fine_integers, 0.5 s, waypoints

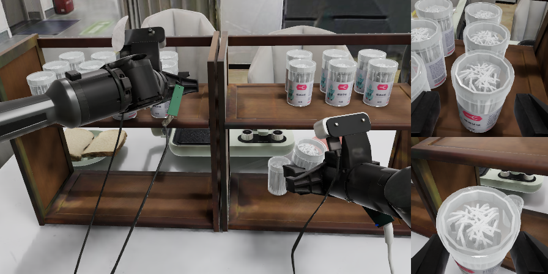R 287 -149 235, 83 42 -38, 42 -90 -9, 49. L 387 115 334, 90 8 -42, 9 -100 1, 59. Camera -249 -31 604, 86 8 -50, 7 -100 -3
28662,-14930,23469,-23330,-4451,-15375,4899,38676,11461,33358,-26065,-1249,-16685,5911

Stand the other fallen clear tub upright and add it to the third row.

34046,-15798,34195,-23622,-6879,-14631,3868,30935,18192,35111,-27483,2215,-16714,8305
